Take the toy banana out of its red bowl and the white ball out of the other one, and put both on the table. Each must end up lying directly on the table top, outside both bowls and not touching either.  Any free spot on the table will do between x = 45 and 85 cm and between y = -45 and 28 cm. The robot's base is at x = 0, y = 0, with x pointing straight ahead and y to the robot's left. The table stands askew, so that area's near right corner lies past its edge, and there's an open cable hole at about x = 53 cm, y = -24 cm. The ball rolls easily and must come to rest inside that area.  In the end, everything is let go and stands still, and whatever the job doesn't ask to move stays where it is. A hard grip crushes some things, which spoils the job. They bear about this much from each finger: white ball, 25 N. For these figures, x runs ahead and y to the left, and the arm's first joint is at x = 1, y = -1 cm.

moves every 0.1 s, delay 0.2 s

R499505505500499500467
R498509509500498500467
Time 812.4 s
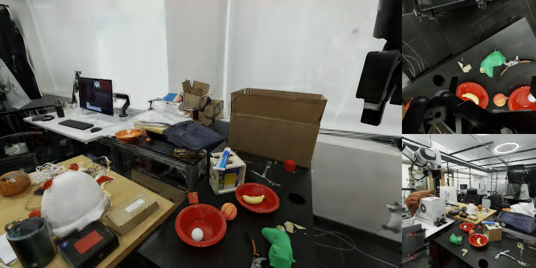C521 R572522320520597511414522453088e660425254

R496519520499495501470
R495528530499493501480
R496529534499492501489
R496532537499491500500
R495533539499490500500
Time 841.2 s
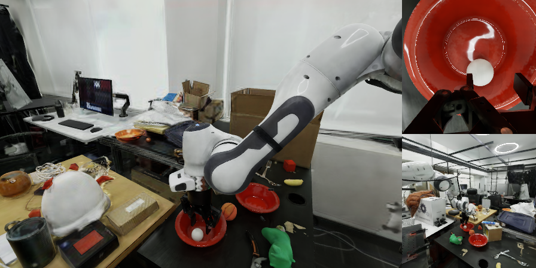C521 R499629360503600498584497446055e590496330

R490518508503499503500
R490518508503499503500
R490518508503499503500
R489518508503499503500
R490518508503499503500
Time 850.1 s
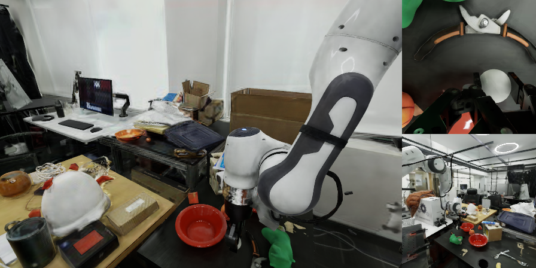C521 R525627344502600498454499411039e591471321

R489523507503501503500
R488520508503501503500
R488518507503500503500
R488517506503500502500
R488517506503499502500
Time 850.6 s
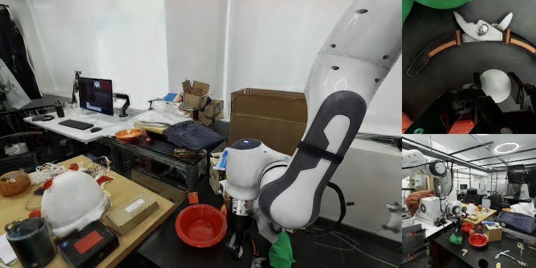C521 R526633343502600497450499413039e589476321

R488517506503499502500
R489515506503499502500
R489512506503499502500
R489509506503499503500
R489507506503499503500
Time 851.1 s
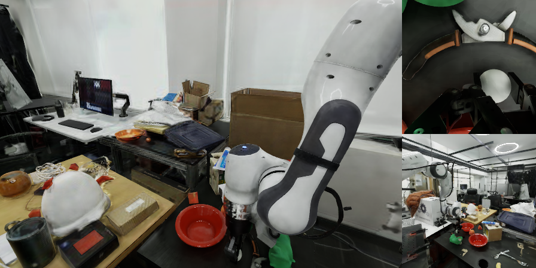C521 R526637343502600497450499414039e587479321

R490507506503499502500
R491507506503499502500
R492507504
R494506502
R497503501501500501525
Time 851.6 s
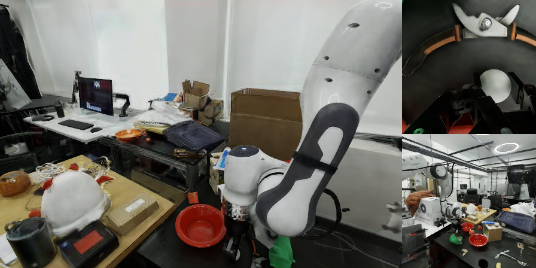C521 R524638344501600499450500413039e587480321

R499501501500500500525
R500499502500500500523
R501498501500500500514
R502498500500500500505
R502499499
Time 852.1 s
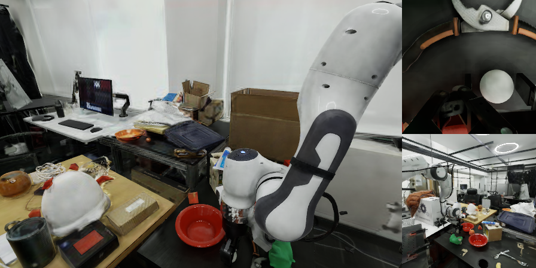C521 R523639345500600500450500413061e586482320

R502499499
R502499499
R502499499
R502499499
R502499499
R502499499
R502499499
R502498499
R501498500
R500498500
R500498500
R500498500
R500498500
R501498500
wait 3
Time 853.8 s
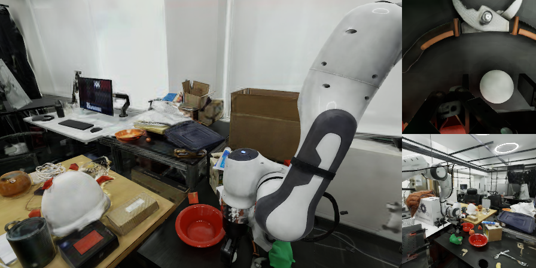C521 R523639345500600500450500413064e586482320

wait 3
R499498500
R499495500
R499491500
R500487500
R500480499
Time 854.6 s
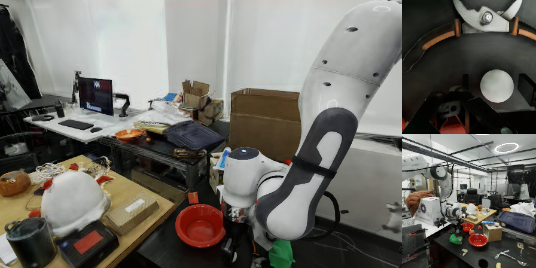C521 R523638345500600500450500413064e586481320

R501475498
R502464497
R503454497
R505447497
R506443496498500497500
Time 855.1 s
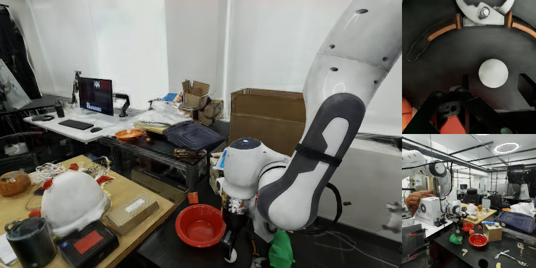C521 R522630346498600501450500413064e588475320

R507451496498500497500
R507460495498500497500
R507476495498500497500
R507489494498500497500
R505497494498500498500
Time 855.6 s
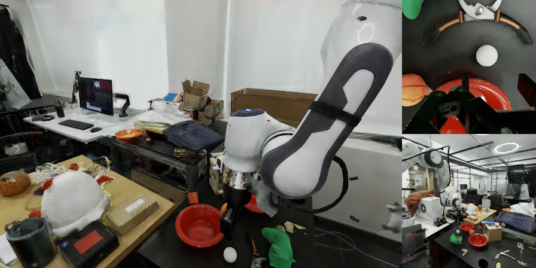C521 R522612346498600502450501413064e594462318

R503501495498500498500
R502501496
R500500497
R500500497
R499499498
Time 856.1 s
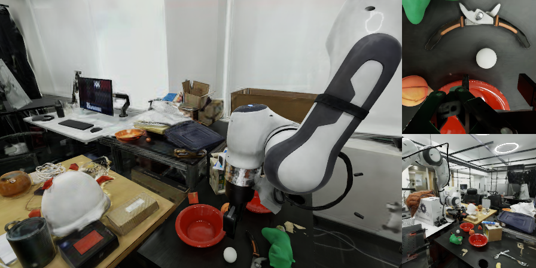C521 R524611345499600501450501413064e595460317

R498499500
R498499501
R498499502
R498500502
hold
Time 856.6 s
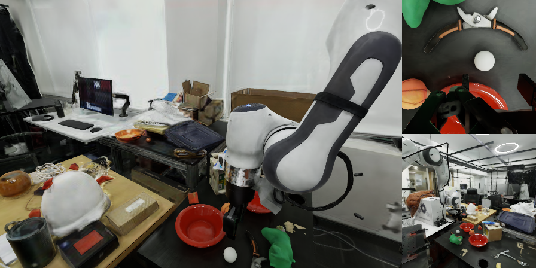C521 R524611344500600500450500414064e595459317

hold
hold
hold
hold
hold
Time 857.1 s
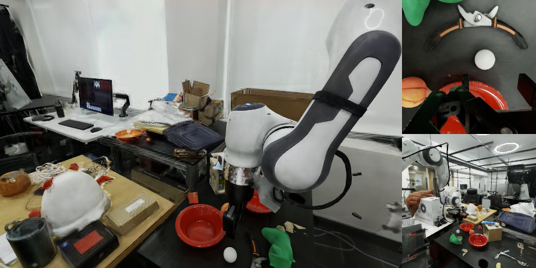C521 R523611345500600500450500413064e595459317

hold
hold
hold
hold
hold
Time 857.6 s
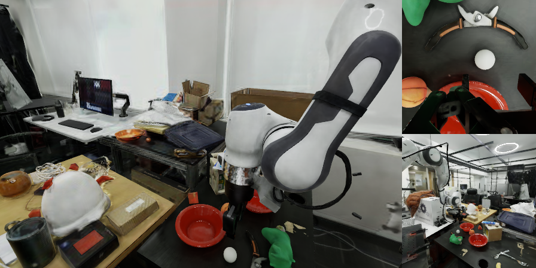C521 R523611345500600500450500413064e595459317

hold
hold
hold
hold
hold
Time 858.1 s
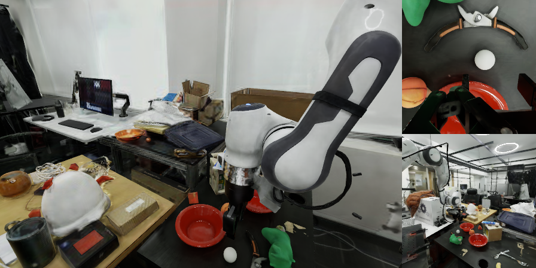C521 R523611345500600500450500413064e595459317

done
